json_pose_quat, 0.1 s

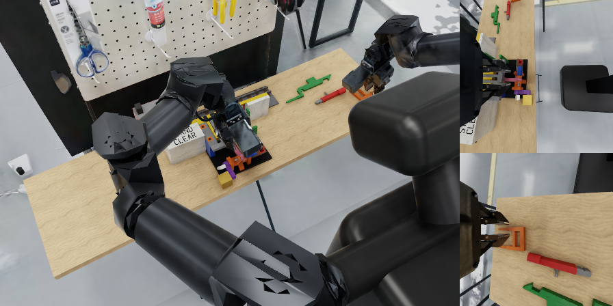R 518 -480 129, 5 -25 -97, 98 18 0, 22. L 473 35 218, 1 -20 -98, 0 98 -20, 26. Camera -75 335 1080, 50 -26 -83, -45 -89 0
{"right": {"position": [0.518, -0.480, 0.129], "rotation": [0.099, 0.636, 0.761, -0.081], "gripper": 0.022}, "left": {"position": [0.473, 0.035, 0.218], "rotation": [0.003, 0.002, 0.995, -0.102], "gripper": 0.026}}

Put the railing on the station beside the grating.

{"right": {"position": [0.518, -0.483, 0.121], "rotation": [0.098, 0.636, 0.761, -0.081]}}
